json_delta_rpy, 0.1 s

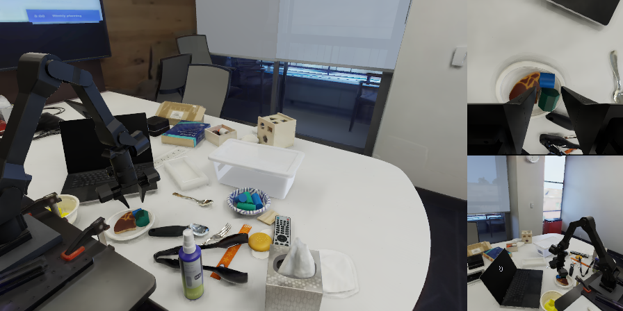R 338 23 61, 9 -5 -99, 90 -43 10, 41. Camera -146 -633 616, 77 45 -45, 51 -86 0

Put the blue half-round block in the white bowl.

{"arm": {"position": {"x": -0.3, "y": -0.1, "z": -2.1}, "grip": 0.46}}
